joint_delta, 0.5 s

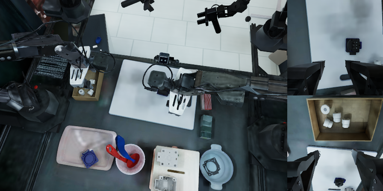R joints 39 -25 49 -10 56 41, -124 -270 114, -1 20 -98, -100 -6 0, 61. L joints -9 8 10 -5 55 -1, -84 43 138, -13 -26 -96, -99 12 10, 38. Camera 153 -24 769, -34 -5 -94, -15 99 0

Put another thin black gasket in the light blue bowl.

R500500500500500500501 L383663398558544369499
